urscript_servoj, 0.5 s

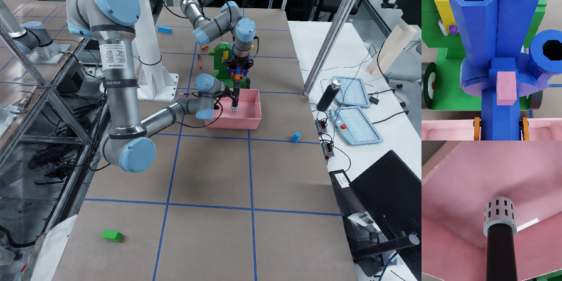R joints 39 -84 105 -29 100 -154, 488 -238 183, 45 55 -70, -76 65 2, 49. L joints -32 -189 -38 -65 -103 210, 513 -158 274, 0 36 -93, 100 -1 0, 28. Camera 420 -1132 1012, -3 57 -82, 100 5 0
servoj([0.6734, -1.4578, 1.8302, -0.4975, 1.7539, -2.6901]) # right
rq_move(113) # right
servoj([-0.5635, -3.3017, -0.6647, -1.1259, -1.7894, 3.6698]) # left
rq_move(173) # left

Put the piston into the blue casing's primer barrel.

servoj([0.6780, -1.4655, 1.8387, -0.5055, 1.7552, -2.6902]) # right
rq_move(115) # right
servoj([-0.5635, -3.3003, -0.6647, -1.1259, -1.7894, 3.6698]) # left
rq_move(172) # left
